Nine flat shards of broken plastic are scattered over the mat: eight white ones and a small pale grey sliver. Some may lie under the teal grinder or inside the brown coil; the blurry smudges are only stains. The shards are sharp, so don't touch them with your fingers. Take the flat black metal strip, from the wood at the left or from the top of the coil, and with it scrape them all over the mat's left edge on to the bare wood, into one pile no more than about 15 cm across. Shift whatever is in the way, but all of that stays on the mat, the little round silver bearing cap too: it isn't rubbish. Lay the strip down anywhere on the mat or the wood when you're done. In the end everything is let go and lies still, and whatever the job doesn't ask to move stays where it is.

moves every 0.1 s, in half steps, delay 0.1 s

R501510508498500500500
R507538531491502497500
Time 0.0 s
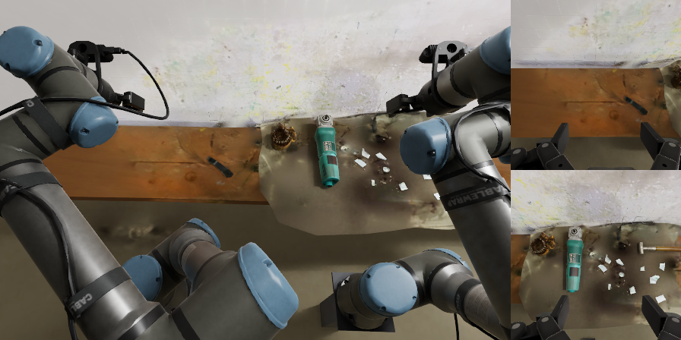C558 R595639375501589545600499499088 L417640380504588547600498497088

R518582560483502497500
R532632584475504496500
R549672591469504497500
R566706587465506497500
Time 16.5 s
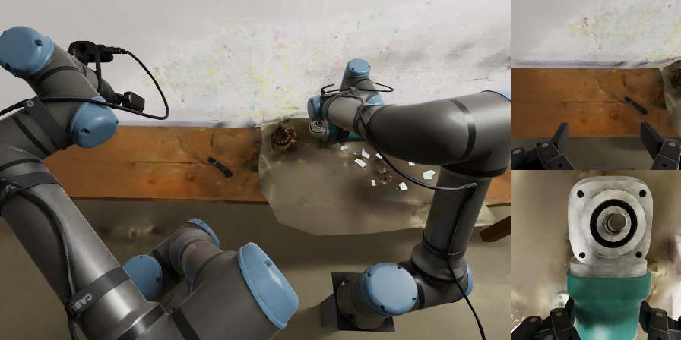C558 R582733435500600500497500600069 L417640380504588547600498497088

R500502500500500500519
R500502500500500500519
R500502500500500500514
hold
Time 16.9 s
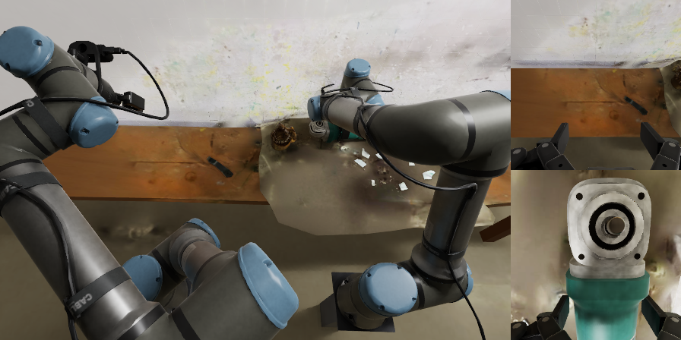C558 R582733435500600500497500600088 L417640380504588547600498497088

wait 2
R500464500
R500392500
R500358500
R500400500
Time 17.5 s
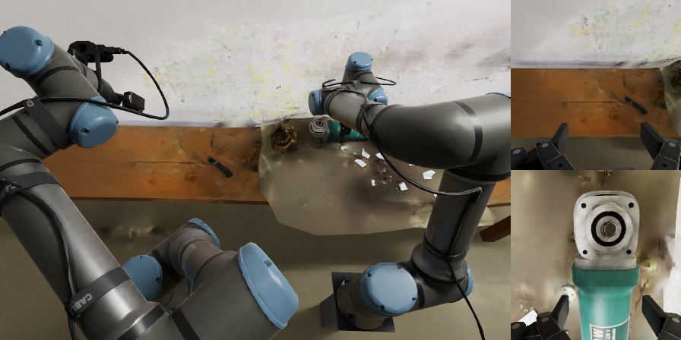C558 R582723435500600500497500600088 L417640380504588547600498497088

R500470498
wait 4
L500502502500502500500
L499510508498508502500
L499522518497520507500
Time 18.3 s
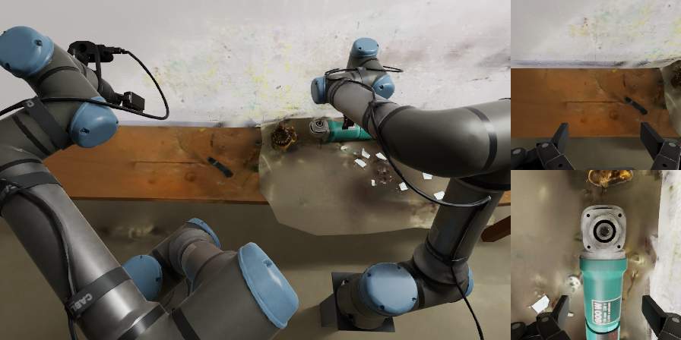C558 R582715435500600500497500600088 L417640381504588547600498496088

L498538529494530511500
L500550536492540515500
L505562546491548518500
L510574551489558518500
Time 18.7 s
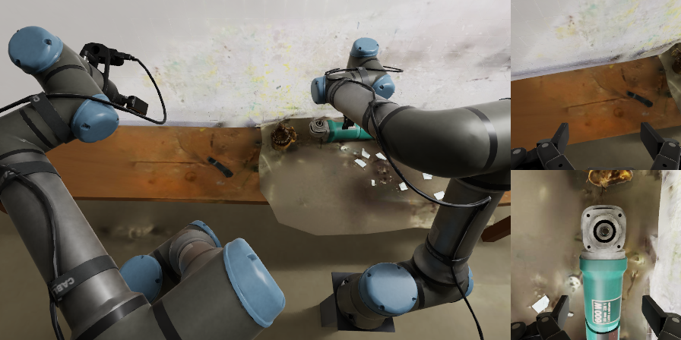C558 R582715435500600500497500600088 L417648387506591542596506473088

L517586556487564520500
L521598557487570522500
L531606558489576522500
L539616556487580522500
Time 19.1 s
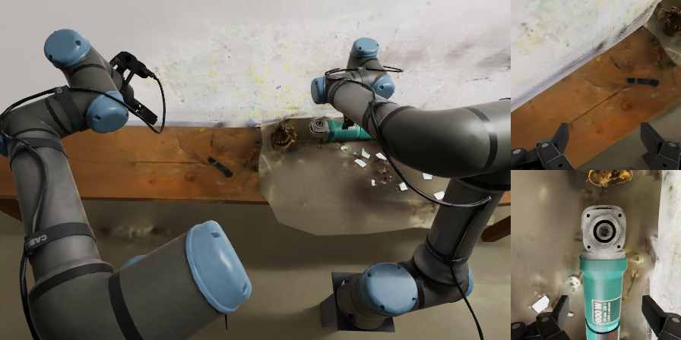C558 R582715435500600500497500600088 L421664397510594531575514435088

L549622553487582522500
L556628548487584522500
L563628539489584520500
L568630532489584518500
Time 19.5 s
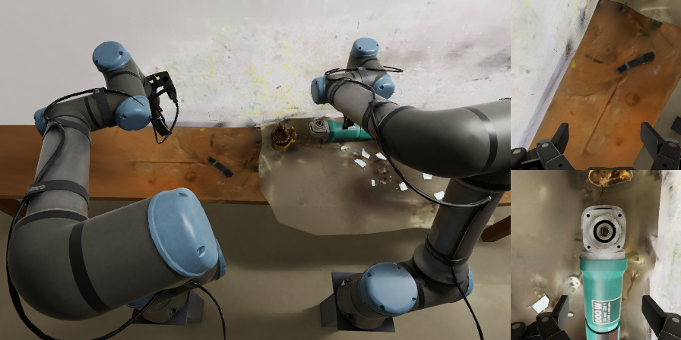C558 R582715435500600500497500600088 L429683405510597520536515408088

L570628521489582518500
L569624513488580516500
L568616505488574516500
L563608500490568514500
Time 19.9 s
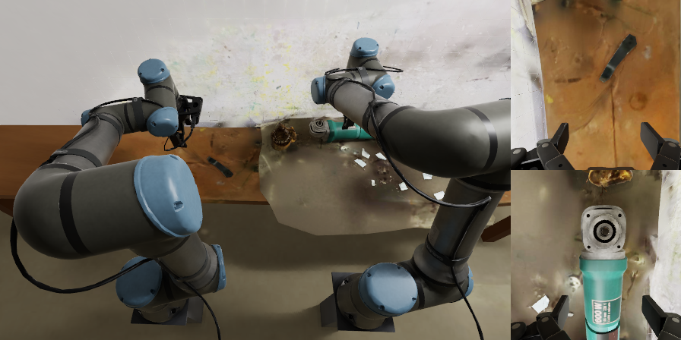C558 R582715435500600500497500600088 L443708409506600508479509403088

L558598495492560511500
L549584492491552509500
L541568491493542507500
L531550491495532505500
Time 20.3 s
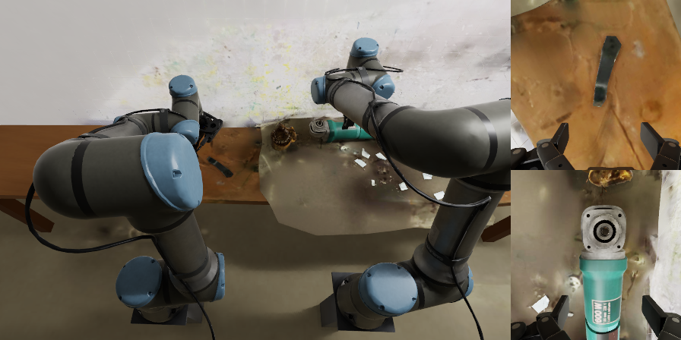C558 R582715435500600500497500600088 L452723409502600502450503414088

L517532495496520503500
L508514497498508502500
L502504500
hold
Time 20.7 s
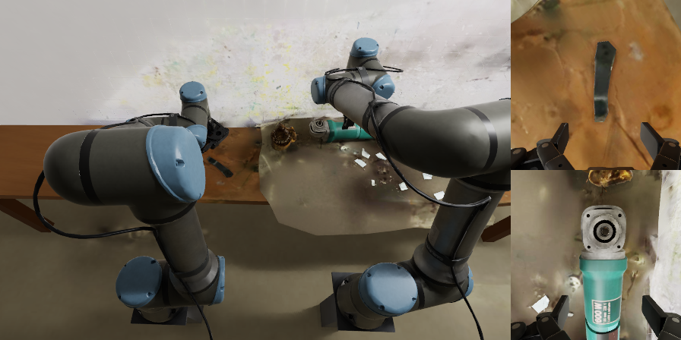C558 R582715435500600500497500600088 L455728408500600500440500420088

hold
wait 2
L498522500
L498564500500496500500
L500584498500494500500
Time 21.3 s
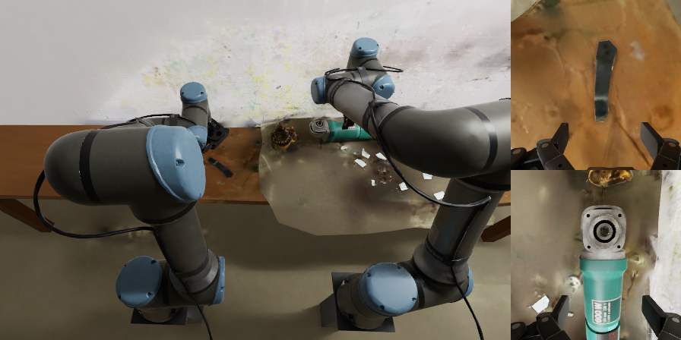C558 R582715435500600500497500600088 L455730408500600500440500420088

L500558498498494498500
L500520498
hold
hold
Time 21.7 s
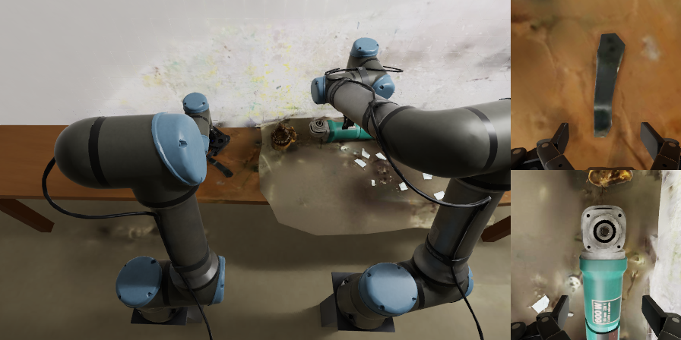C558 R582715435500600500497500600088 L455738408500600500442500418088

hold
hold
R500500500500500500460 L500502500500500500460
R500498500500500500460 L500502500500500500460
R500498500500500500460 L500500502500500500460
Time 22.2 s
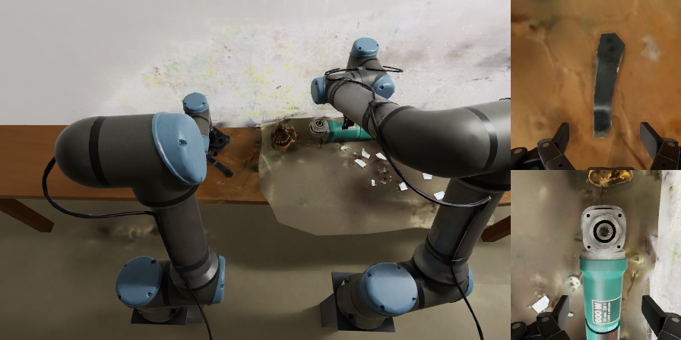C558 R582715435500600500497500600079 L455739408500600500443500418078

R500500500500500500460 L500500500500500500460
R500500500500500500475 L500500500500500500460
R500500500500500500483 L500500500500500500460
R500500500500500500495 L500500498500500500471
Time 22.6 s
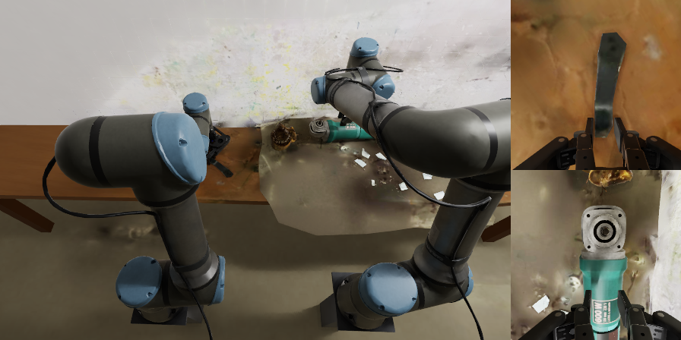C558 R582715435500600500497500600033 L455739408500600500443500418026

L500502498500500500478
L500502498500500500478
L500502498500500500478
L500484498
L500450498
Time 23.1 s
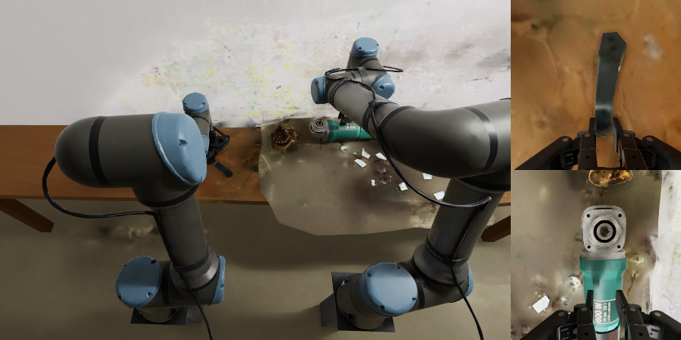C558 R582715435500600500497500600030 L455739408500600500443500418023

L500432500
L499450504
L498482502
hold
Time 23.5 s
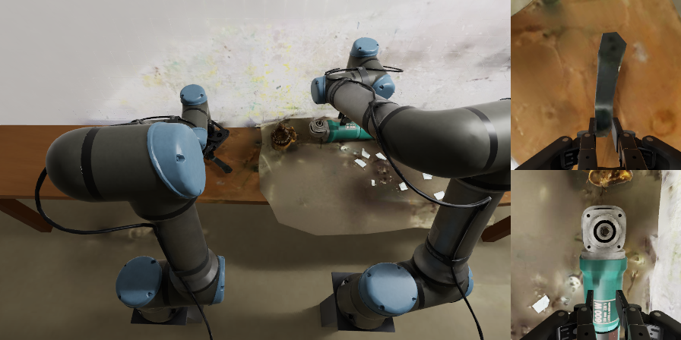C558 R582715435500600500497500600030 L455731407500600500443500418023

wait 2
L502498502
L506498501500496500490
L512498500502492498490
L518496501501486496490
L525494502503482493490
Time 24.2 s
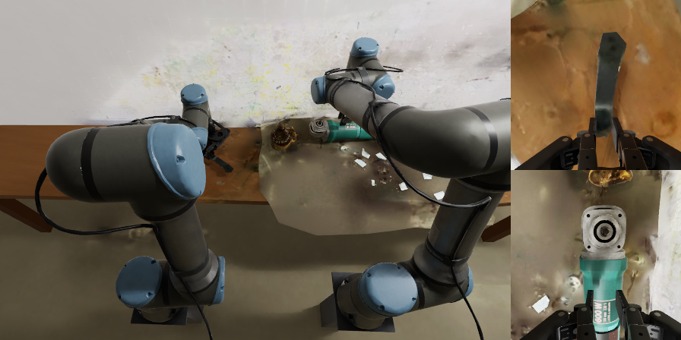C558 R582715435500600500497500600030 L456730408501600501446501416023

L531494501503478493490
L537492502503474491490
L542492499502470489490
L549490500500466488490
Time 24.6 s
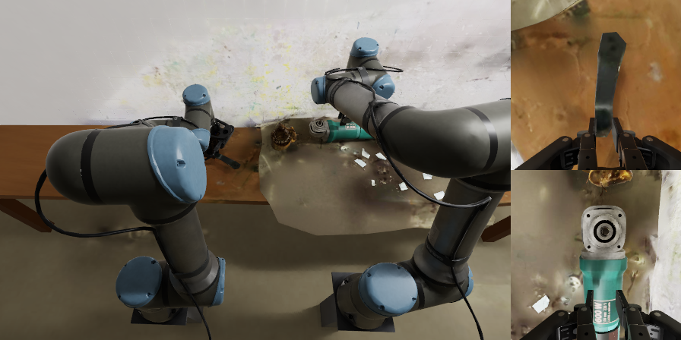C558 R582715435500600500497500600030 L461729408505600502458504410023

L553488500502462486490
L557488499500460486490
L559484499499458484490
L562484498497456482490
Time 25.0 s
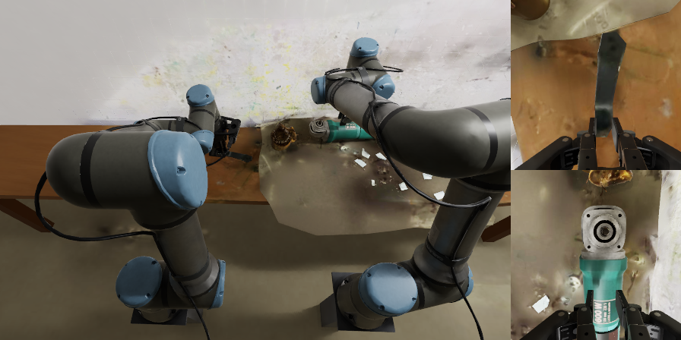C558 R582715435500600500497500600030 L471727408513599505481508402023

L564480498497454480490
L566480496495452481490
L569480491493450481490
L571478491491450479490
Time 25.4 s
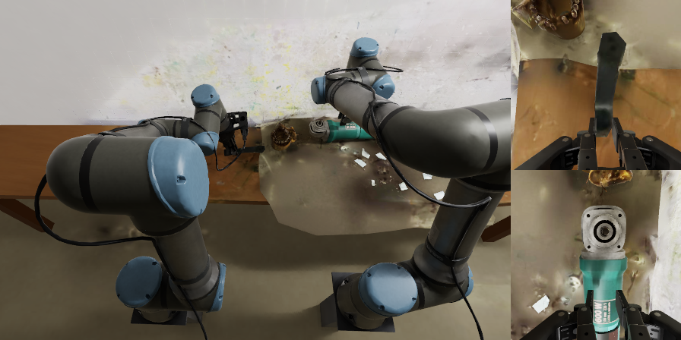C558 R582715435500600500497500600030 L482724407523597508510506401023

L573476488488450478490
L571474489488450478490
L573472486486450478490
L572472484484450476490
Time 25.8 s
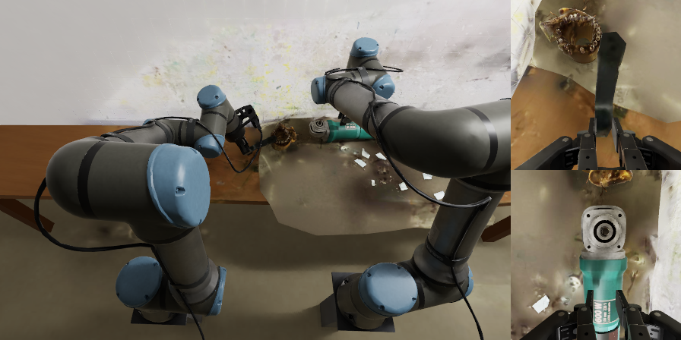C558 R582715435500600500497500600030 L495719405533594510541495409023

L572472480480452475490
L570472481480452477490
L567472477478454477490
L565470477476454477490
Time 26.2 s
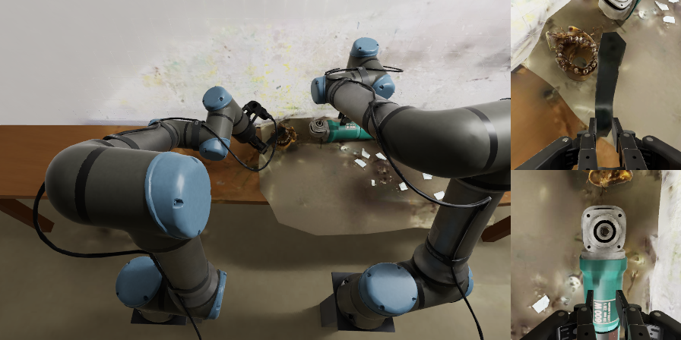C558 R582715435500600500497500600030 L507714402543589511565478427023

L563470476474456478490
L563470476474458480490
L561468476474462480490
L557468475475464482490
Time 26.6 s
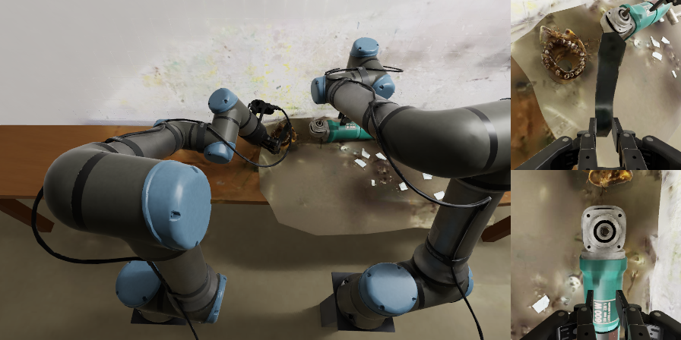C558 R582715435500600500497500600030 L519709398552585510577458452023

L552470473475466482490
L549472474475468484490
L545474475475472484490
L541476475475474486490
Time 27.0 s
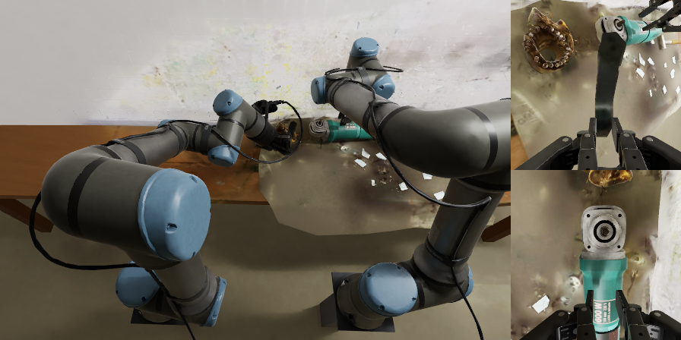C558 R582715435500600500497500600030 L529704393560579509579442479023

L537478478478476487490
L533480479480480489490
L529484481482484491490
L523486482485486492490
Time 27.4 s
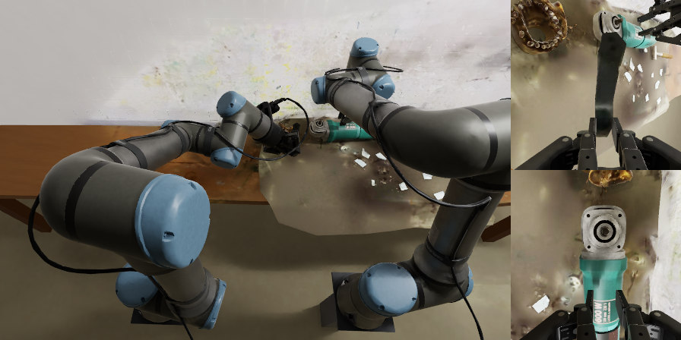C558 R582715435500600500497500600030 L535700389565576507576435497023

L518488487487488494490
L513490490491492495490
L509494494493496497490
L506496497
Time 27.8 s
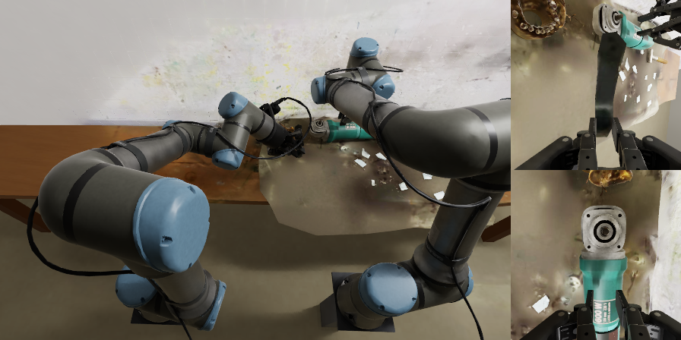C558 R582715435500600500497500600030 L537698387567574506574433506023

hold
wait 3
R498500500500502502500
R495500497501506504500
R489498494501514508500
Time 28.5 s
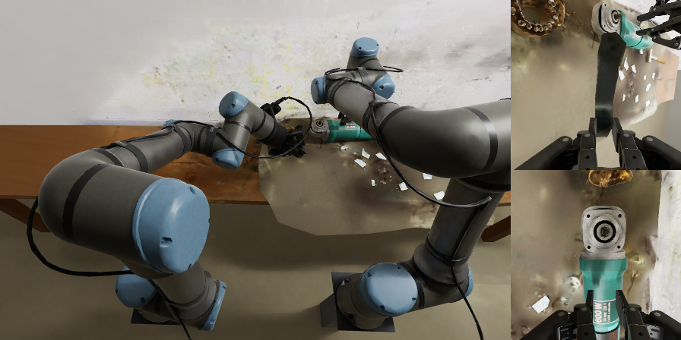C558 R581715435499600500498500600030 L538698387567574505574433507023

R484498486502522510500
R477496483502528514500
R471496480503534518500
R466494477503540522500
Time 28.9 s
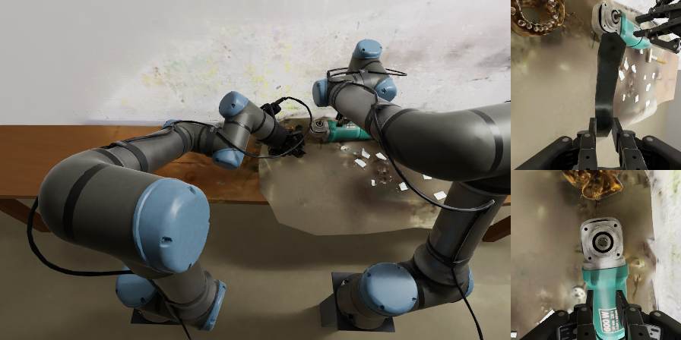C558 R577714432492600502513499599030 L538698387567574505574433507023

R463492473502546524500
R461488470498550527500
R456484466497552529500
R454480465495552531500
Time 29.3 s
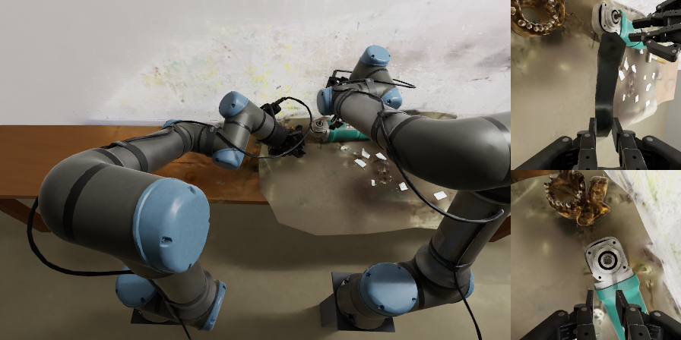C558 R571713428479598506538502592030 L538698387567574505574433507023

R453478461493554533500
R453474459489554534500
R454472455485554535500
R454468455483552535500
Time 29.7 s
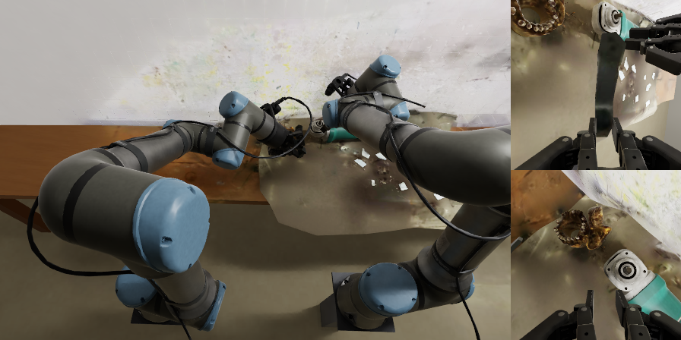C558 R562709421462592512565517574030 L538698387567574505574433507023

R456468452482550537500
R458466450480546538500
R462464449477542536500
R464464451477540534500
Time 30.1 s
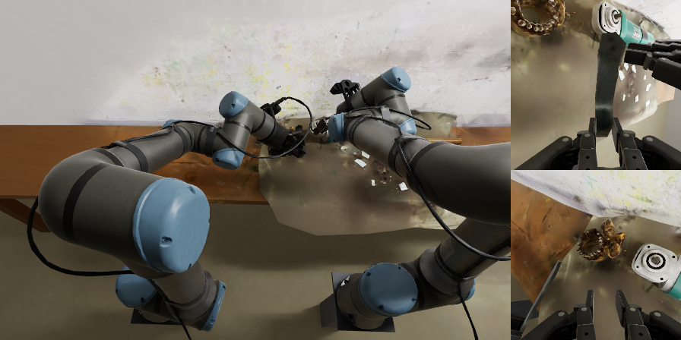C558 R553702411444581515577544546030 L538698387567574505574433507023

R468464450477536532500
R472468452476532530500
R477468455478526528500
R479472459479522524500
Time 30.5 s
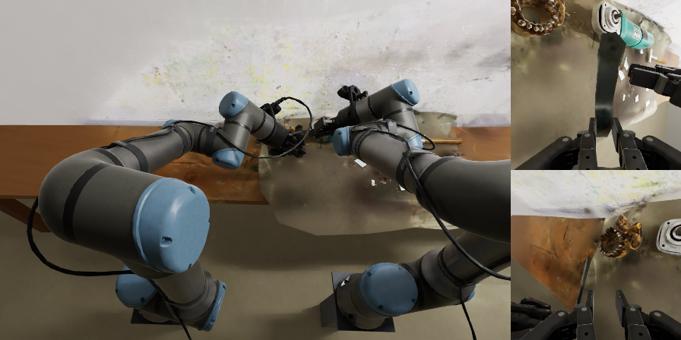C558 R548696404434573517575562524030 L538698387567574505574433507023

R482474464481518521500
R487480470484516517500
R491486479488512512500
R496492486493506507500
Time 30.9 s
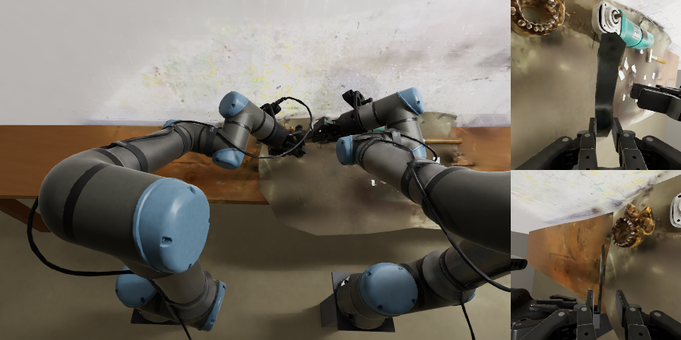C558 R545692397427566517568573509030 L538698387567574505574433507023

R499496494
hold
hold
hold
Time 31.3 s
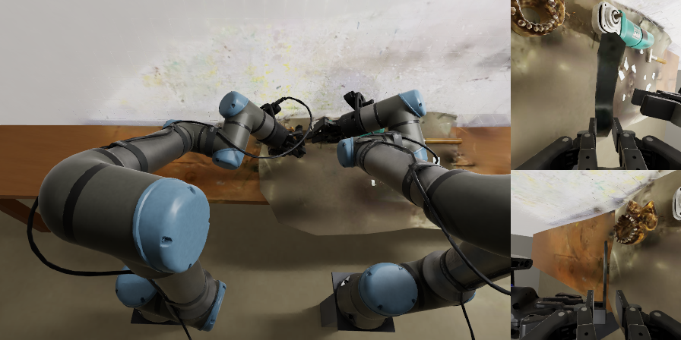C558 R544691396426565517566574506030 L538698387567574505574433507023

hold
R485518506
R452546516
R438558518
R457540509
R486514502
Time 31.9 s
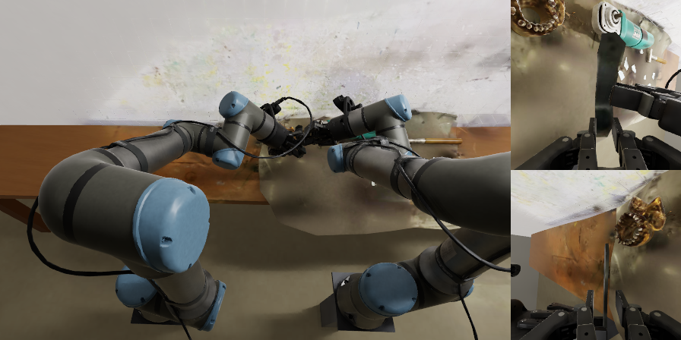C558 R537698398426565517566575506030 L538698387567574505574433507023

hold
hold
hold
R500502500500500500470
R500502500500500500470
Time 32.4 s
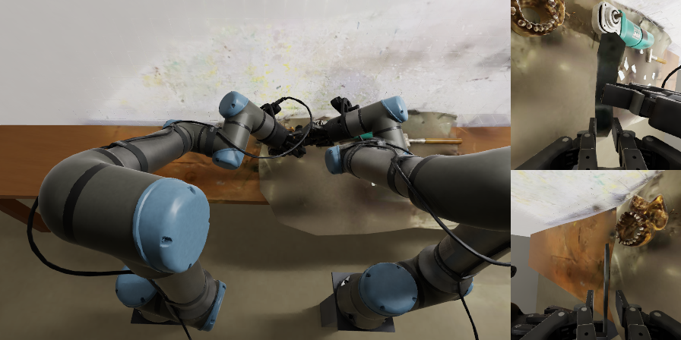C558 R536698399426565517566574506030 L538698387567574505574433507023

R500500500500500500471
R500500500500500500486
R500500500500500500495
R500500500500500500495
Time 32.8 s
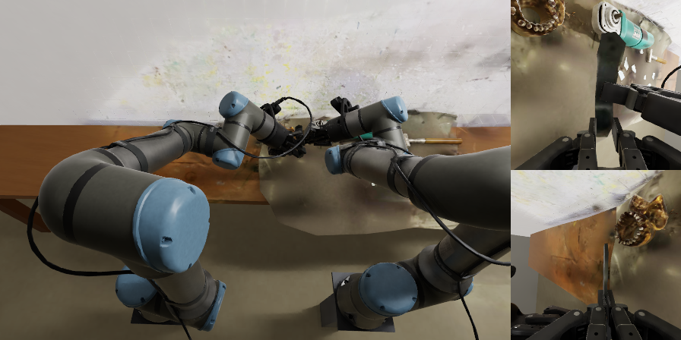C558 R536699399426565517566574506005 L538698387567574505574433507023

R500500500500500500495 L500500500500500500528
L500502500500500500528
L492492499500500500528
L484484499500500500518
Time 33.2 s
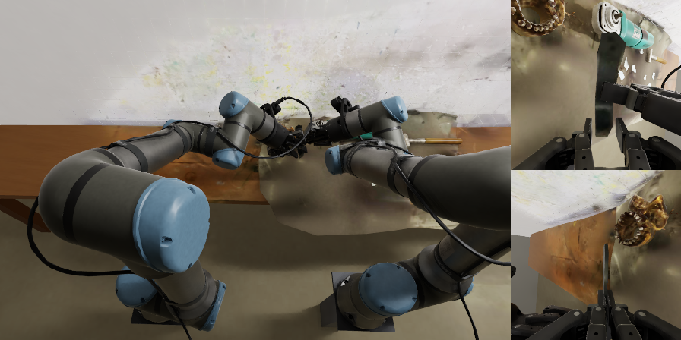C558 R536699399426565517566574506005 L538698387567574505574433507046

L477474498502500500505
L477474498
L477474498
L477476498
